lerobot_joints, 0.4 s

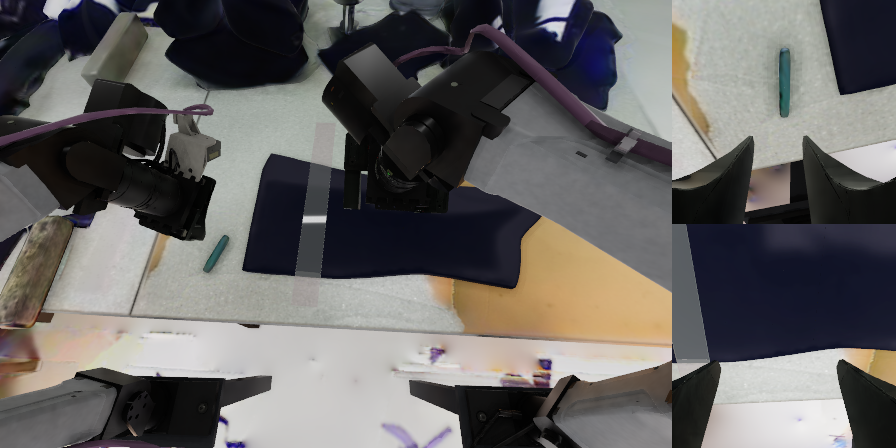R joints 44 103 96 -65 21 44, 299 -69 174, 45 -5 -89, -6 -100 2, 86. L joints -11 82 64 -54 1 9, 271 260 123, 30 -7 -95, -34 -94 -4, 36. Camera 69 1 568, 43 2 -90, 3 -100 -1
{"right_j1.pos": 44.5, "right_j2.pos": 103.1, "right_j3.pos": 96.4, "right_j4.pos": -65.1, "right_j5.pos": 20.6, "right_j6.pos": 44.1, "right_grip.pos": 99, "left_j1.pos": -11.4, "left_j2.pos": 82.0, "left_j3.pos": 63.7, "left_j4.pos": -53.9, "left_j5.pos": 0.6, "left_j6.pos": 8.9, "left_grip.pos": 41}

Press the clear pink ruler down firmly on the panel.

{"done": true}
